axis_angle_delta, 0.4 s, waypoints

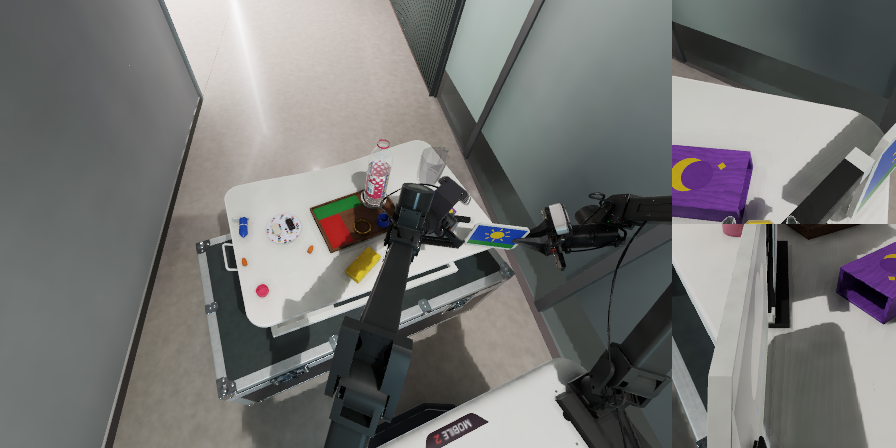R 338 -370 58, 48 80 -35, 86 -51 0, 5. L 439 -198 133, 23 -88 -42, -97 -25 -1, 18. Camera 142 209 709, 52 -20 -83, -37 -93 0

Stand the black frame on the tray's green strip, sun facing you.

right position: 0.6 0.7 0.1; rotation: 0.62 -0.38 0.69 0.7; gripper: 0.0
left position: 0.0 0.1 -0.4; rotation: 0.79 0.48 0.38 0.5; gripper: 0.0
